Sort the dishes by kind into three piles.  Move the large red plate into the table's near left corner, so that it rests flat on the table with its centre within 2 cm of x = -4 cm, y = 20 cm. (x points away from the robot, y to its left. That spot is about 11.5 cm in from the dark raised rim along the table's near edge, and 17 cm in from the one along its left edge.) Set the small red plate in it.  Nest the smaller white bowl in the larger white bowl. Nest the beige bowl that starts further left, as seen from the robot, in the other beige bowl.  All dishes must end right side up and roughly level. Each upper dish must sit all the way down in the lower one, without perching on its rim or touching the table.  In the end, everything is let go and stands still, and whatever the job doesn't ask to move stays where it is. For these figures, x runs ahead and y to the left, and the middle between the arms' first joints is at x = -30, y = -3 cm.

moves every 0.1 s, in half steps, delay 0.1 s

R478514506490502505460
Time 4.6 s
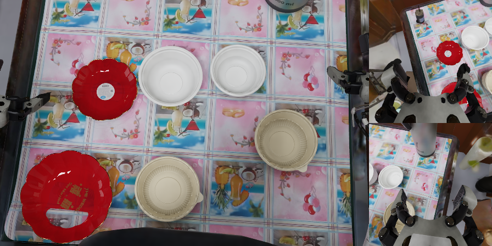C576 R588713339485560579598500519121e578700218 L417706326528559576593501464121e407699205

R457526511481502509460
R441528518479502510460
R443528518481502509460
R443528518481502509460
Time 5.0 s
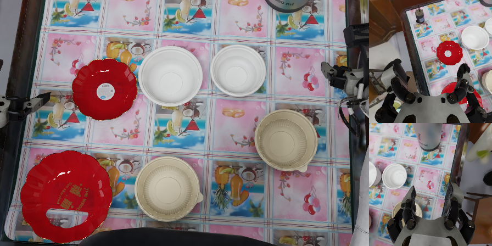C576 R580719341483569570598507516068e575699223 L417706326528559576593501464121e407699205

R445530516479502510473
R443526518479502512489e491484541
R445528518479502512500e495480540
R447528516478502508500
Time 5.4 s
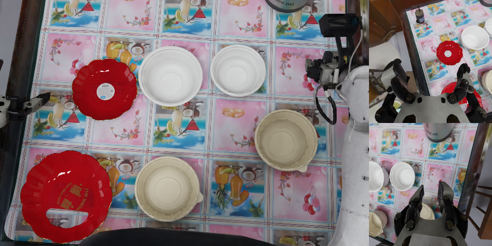C576 R569726343479578559598517512035e571697232 L417706326528559576593501464121e407699205

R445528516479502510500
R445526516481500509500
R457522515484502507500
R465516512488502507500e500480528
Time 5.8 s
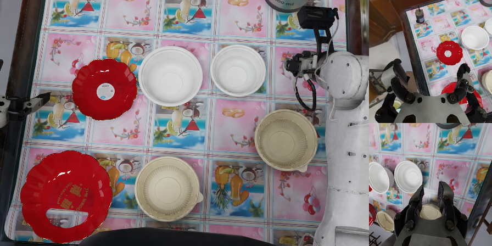C576 R559732346475585547597525507035e568693239 L417706326528559576593501464121e407699205

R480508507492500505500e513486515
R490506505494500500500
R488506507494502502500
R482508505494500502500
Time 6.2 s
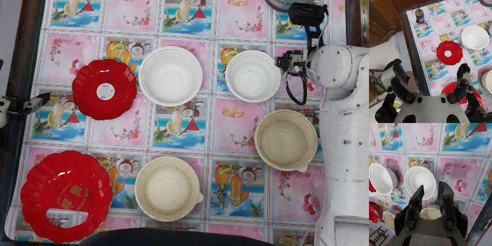C576 R555734347473586542596528505035e568691243 L417706326528559576593501464121e407699205

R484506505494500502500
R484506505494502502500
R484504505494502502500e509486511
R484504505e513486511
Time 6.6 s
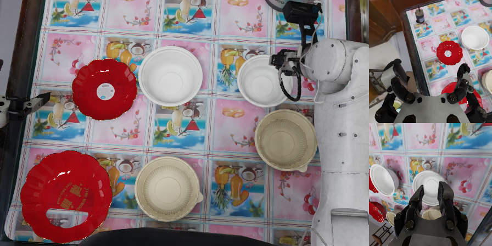C576 R551736348471588538595531502035e567689246 L417706326528559576593501464121e407699205

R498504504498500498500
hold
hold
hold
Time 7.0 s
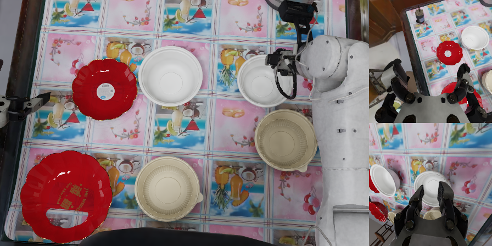C576 R550737348471588537595531502035e568687247 L417706326528559576593501464121e407699205

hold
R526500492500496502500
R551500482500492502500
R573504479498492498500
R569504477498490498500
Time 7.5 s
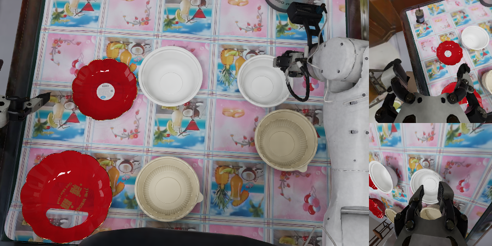C576 R556737346469588536595531506035e572687246 L417706326528559576593501464121e407699205

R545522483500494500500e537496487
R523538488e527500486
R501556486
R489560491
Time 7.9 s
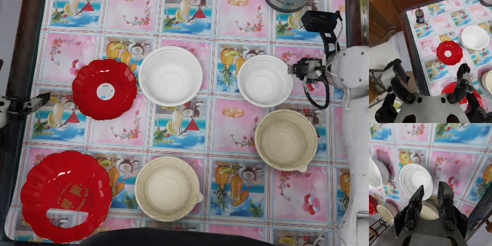C576 R564741344467588535594531510035e577687244 L417706326528559576593501464121e407699205

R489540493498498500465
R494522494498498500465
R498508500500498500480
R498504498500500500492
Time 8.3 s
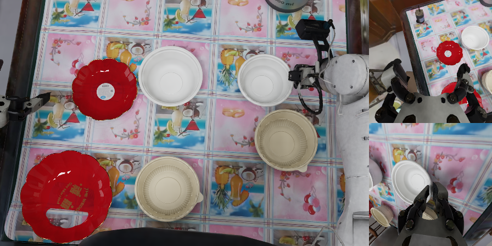C576 R563747343467588534594531510008e576687243 L417706326528559576593501464121e407699205

R482478507498500500493
R469454516498500500493
R469418522e507480518
R481402515e521476515
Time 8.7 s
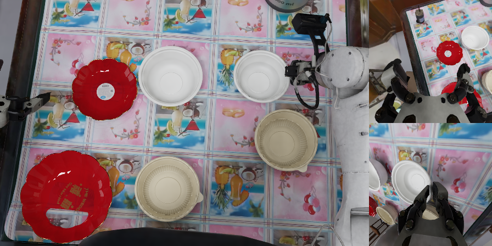C576 R559742344467588533594532509008e576686245 L417706326528559576593501464121e407699205

R499438510
R502480506
hold
hold
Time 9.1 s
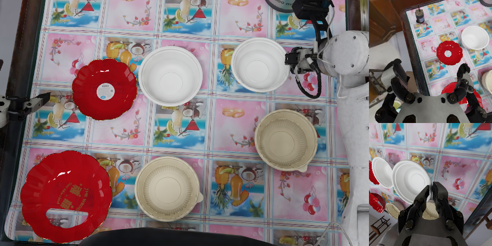C576 R557731346467588534594532510008e577683247 L417706326528559576593501464121e407699205

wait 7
R470500500
R440498500
R448496500
R450498499
R440500498e496502500
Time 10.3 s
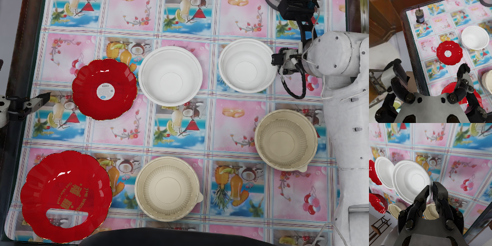C576 R550732346467588534595531510008e575685247 L417706326528559576593501464121e407699205

R418498498e490502503
R428496499504498498493
R426492503
R420496500
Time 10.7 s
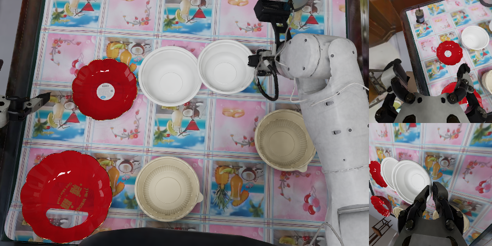C576 R536732345468588534595531509008e572685248 L417706326528559576593501464121e407699205

R422498499
R422496499e477496512
R428496499e481492511
R442494502
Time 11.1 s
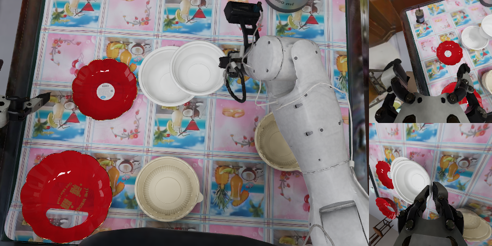C576 R521732345467588534595531509008e566686249 L417706326528559576593501464121e407699205

R452494501
R472494502
R476496504
R476496504
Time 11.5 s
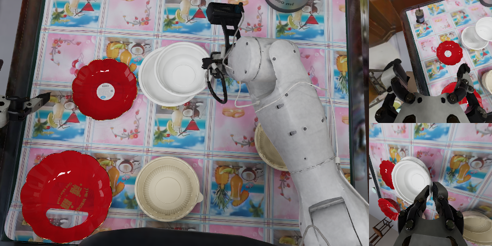C576 R513732344467588534595531510008e563685251 L417706326528559576593501464121e407699205

R472494502e499492508
R478494504e503492508
R488494505
R486494503502500500493
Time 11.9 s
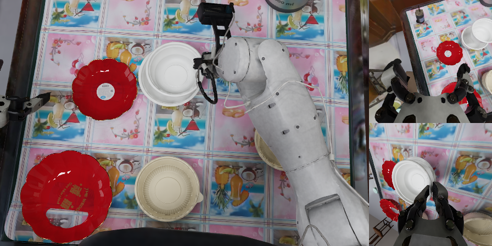C576 R509732344467588534594531510008e561684252 L417706326528559576593501464121e407699205

R482494503
R480494503
R488496503
R494494502
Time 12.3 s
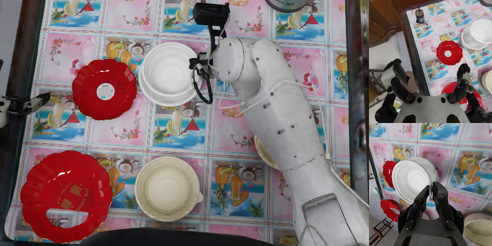C576 R506732344467588534594531510008e560684252 L417706326528559576593501464121e407699205

R496494504
R496496504
R496494504e506494504
R498494502e508494503
R504496504
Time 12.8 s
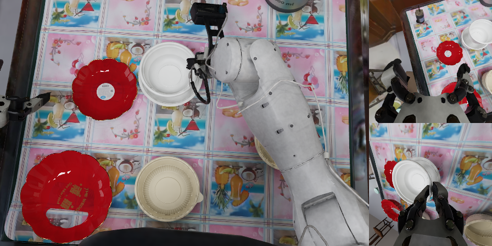C576 R505732344467588534594531510008e560683253 L417706326528559576593501464121e407699205

hold
hold
hold
hold
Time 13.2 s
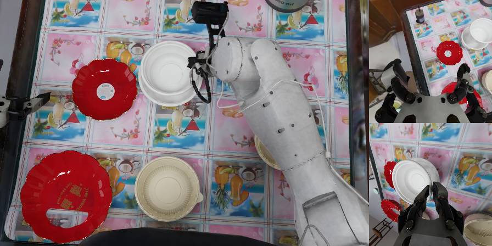C576 R505731345467588535594531511008e561683253 L417706326528559576593501464121e407699205

hold
hold
hold
R500518500
R500534500
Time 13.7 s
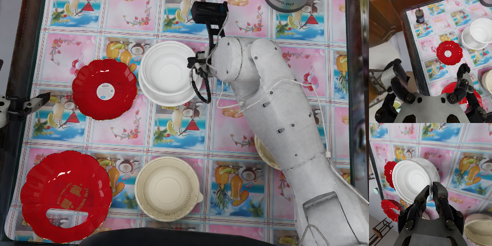C576 R506732345467588535594531511008e561683253 L417706326528559576593501464121e407699205

R496546496
R492548495500498502493
R494532494
R495520492
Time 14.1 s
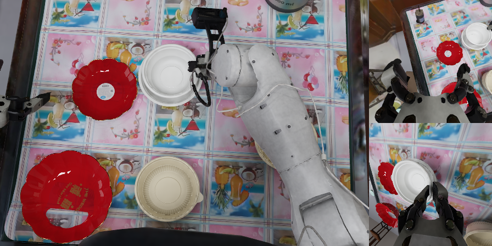C576 R506739345467587536594531511008e560684252 L417706326528559576593501464121e407699205

R496506496500500500515
R496504496498500500515
R496500498498500500514
R496496498
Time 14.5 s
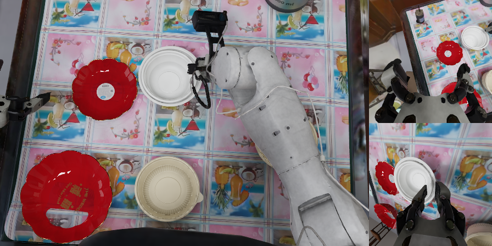C576 R506741345467587536594531510020e560685251 L417706326528559576593501464121e407699205

R506466500
R514440501
R512454505
R504484504
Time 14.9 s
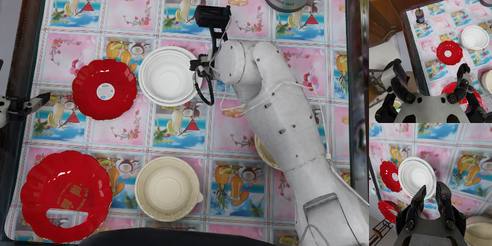C576 R507734345467588535594531510023e561684252 L417706326528559576593501464121e407699205

hold
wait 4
R496502470500490500510
R494504444500482500510
R493506432500480500506
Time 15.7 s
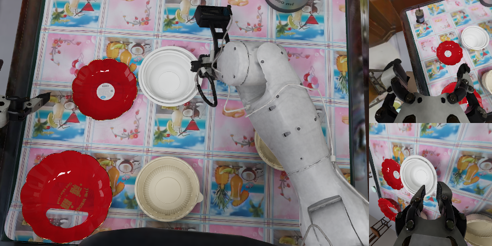C576 R507733342465587534594531515030e564685251 L417706326528559576593501464121e407699205

R493504430500478500500
R493504430500478500500
R493506432500480500500
R493506430500480500500e544502477
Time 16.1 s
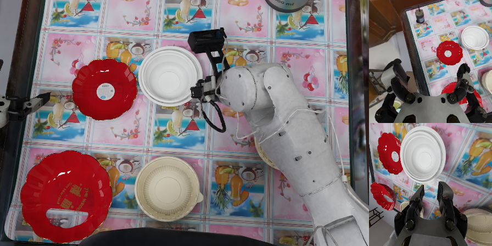C576 R506734328461587528590531529033e571689244 L417706326528559576593501464121e407699205

R493504430500478498500e549496481
R497504434500478496500
R493502432500478500500
R493504430500480500500
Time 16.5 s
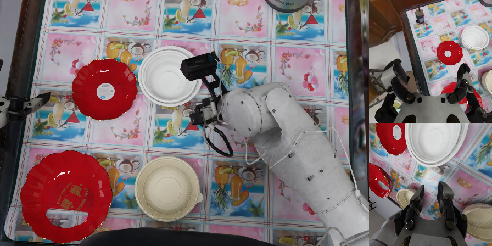C576 R505734314457588522585531542033e579689239 L417706326528559576593501464121e407699205

R493506430500480500500e539492481
R492504436500480500500e539486489
R499502450500484498500
R495498462502486500500
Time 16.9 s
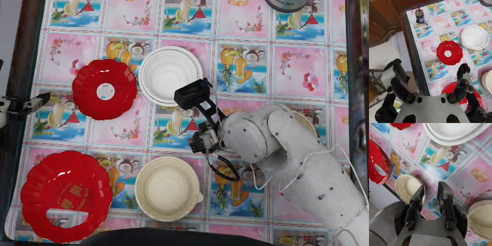C576 R504735300455588515578531553033e586688235 L417706326528559576593501464121e407699205

R496500476500492500500
R498502478500494500500e518486503
R498500478500494500500e521482507
R501500482502494498500
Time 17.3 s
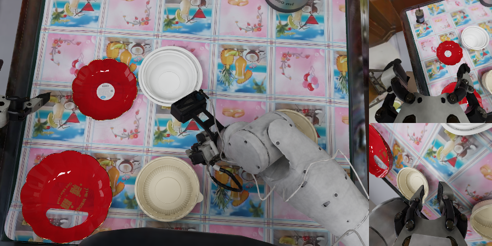C576 R503736295454588512575532558033e589687234 L417706326528559576593501464121e407699205

R497498486502494500500
R497498486
R497500486500496500500e512486505
R497502484500494500500e515484509
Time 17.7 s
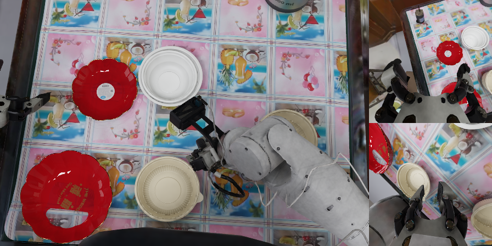C576 R503736291454588510573531561033e591686234 L417706326528559576593501464121e407699205

R499498490
R500496494
R498498500
hold
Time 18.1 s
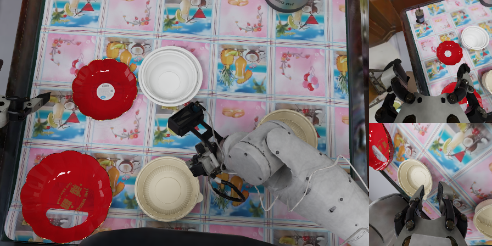C576 R503736289454588509572531563033e593684234 L417706326528559576593501464121e407699205

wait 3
R494518496
R489540493
R485552485
R485552485
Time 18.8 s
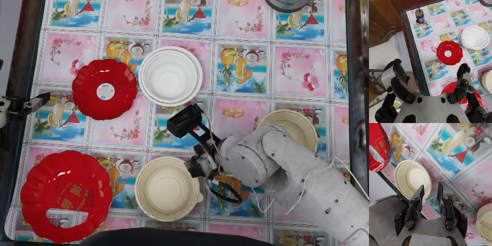C576 R502741289454588510572530563033e592685234 L417706326528559576593501464121e407699205

R489534491498498500467
R498518494498498500467
R498504500500500500480
R500502498500500500495
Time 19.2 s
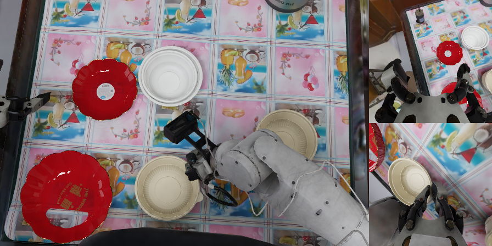C576 R500746288453588509571531563005e591687233 L417706326528559576593501464121e407699205

R516478505498500500495
R531452514498500500495
R529420520
R517402515
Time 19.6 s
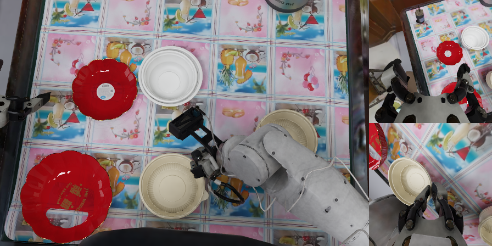C576 R504740289454588508571532562005e593685233 L417706326528559576593501464121e407699205

R507436510
R503478508e509486509
Re506492504
hold
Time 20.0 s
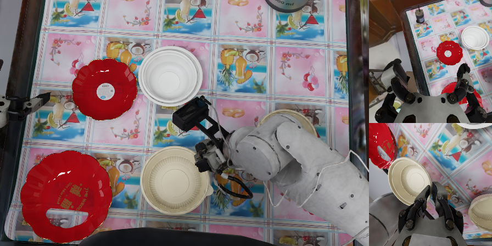C576 R505730290453588509571532563005e595681235 L417706326528559576593501464121e407699205

hold
hold
R527500510
R552500520
R564500528
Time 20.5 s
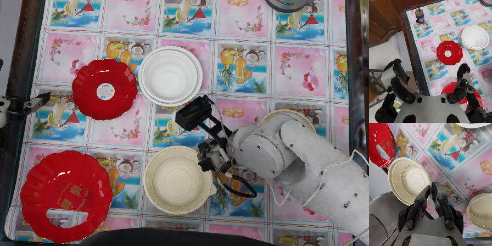C576 R508730291453588508570532563005e597680235 L417706326528559576593501464121e407699205

R562500528
R562500528500502502495
R564500528e531470490
R566500527e530468492
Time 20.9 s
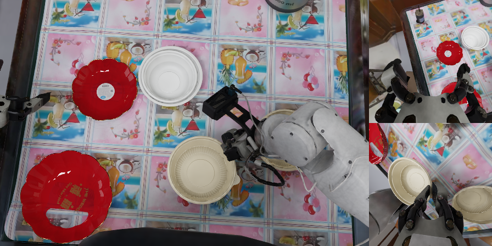C576 R521730296452587508570532563005e602676232 L417706326528559576593501464121e407699205

R566500527
R564500526
R564500526500502502495
R564500528
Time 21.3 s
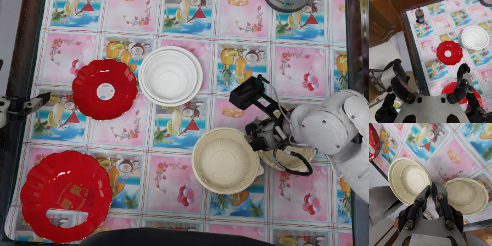C576 R534730301452587508570533563005e607672231 L417706326528559576593501464121e407699205

R564500528
R562498528
R564498528500502502495
R564498528
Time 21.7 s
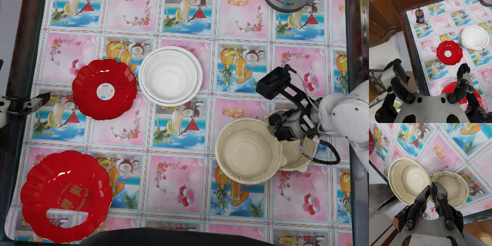C576 R546730306451587508570533563005e609669230 L417706326528559576593501464121e407699205

R566500525e509478507
R537500515e507480508
R535500516
R535500516
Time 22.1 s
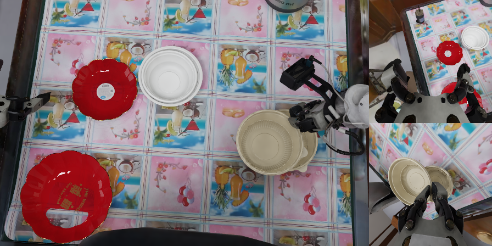C576 R557731310451587509570534563005e610666230 L417706326528559576593501464121e407699205

R539500517498500502495
R519498511
R515498509
R515498507e504486506
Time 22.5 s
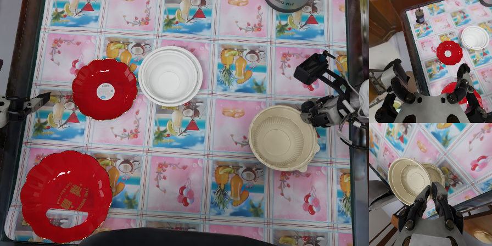C576 R563731313450586508570535562005e610665231 L417706326528559576593501464121e407699205

R517498509e504484506
R517498509
R515498507
R512500505
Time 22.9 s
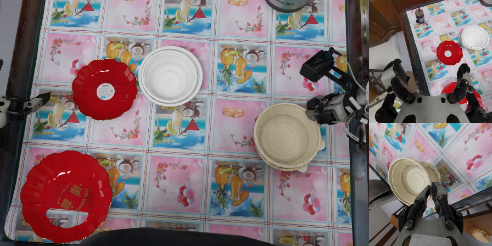C576 R566730314450586508570535563005e610663233 L417706326528559576593501464121e407699205

R512500505
R508500505
R502498504
Re502490504
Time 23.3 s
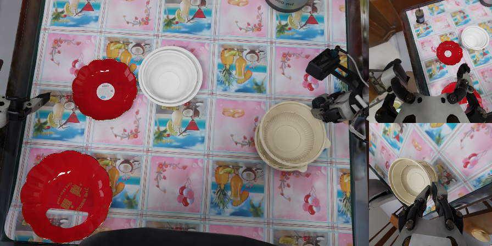C576 R569731315450586508570535562005e610663233 L417706326528559576593501464121e407699205

Re502490502
hold
hold
hold
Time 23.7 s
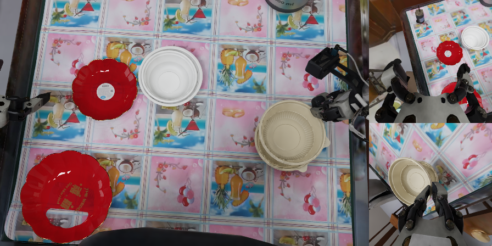C576 R569730315450586508570535563005e610662233 L417706326528559576593501464121e407699205

hold
hold
hold
hold
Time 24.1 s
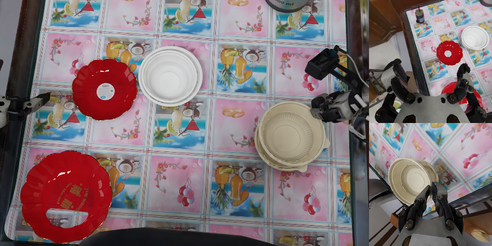C576 R568731315450586508570535563005e610662233 L417706326528559576593501464121e407699205

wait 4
R502522500
R504542500500502502495
R502556494
R499558492498500502495
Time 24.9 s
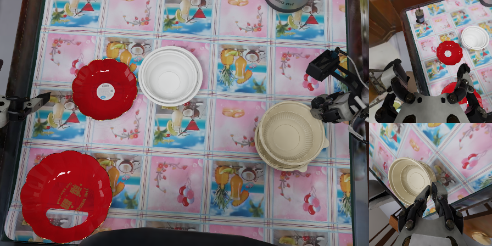C576 R570735316449586509570535562005e610663234 L417706326528559576593501464121e407699205

R498540494
R498524494
R496508498500500500517
R496504498500500500517
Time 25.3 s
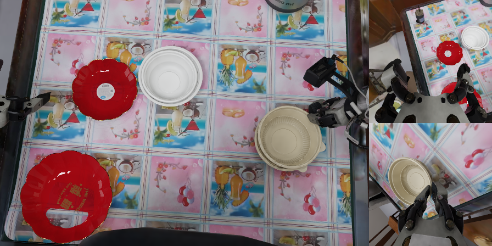C576 R570741315449585509570535562007e608665234 L417706326528559576593501464121e407699205

R498500498500500500515
R498498498500500500505
R506468504
R513438511
